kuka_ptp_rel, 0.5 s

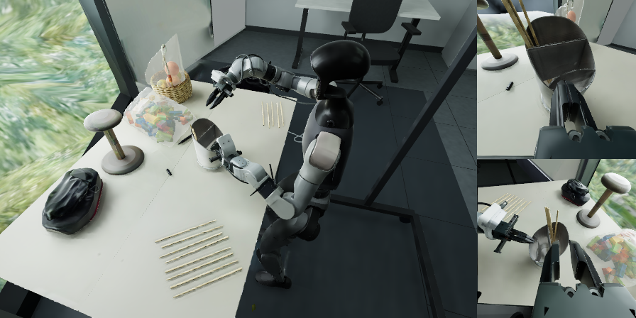R joints -76 -46 32 17 37 47 50, 404 -45 234, 45 73 -52, 88 -44 15, 14. L joints -20 26 -13 -19 -26 36 -14, 357 41 117, 76 -60 -22, -62 -79 1, 0. Camera 77 655 757, 21 -66 -72, -95 -30 0

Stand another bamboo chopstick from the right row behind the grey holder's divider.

R: PTP_REL {A1 -2.38, A2 -19.53, A3 17.78, A4 -9.91, A5 -14.15, A6 -7.21, A7 20.80}
R: GRIP(14.1)
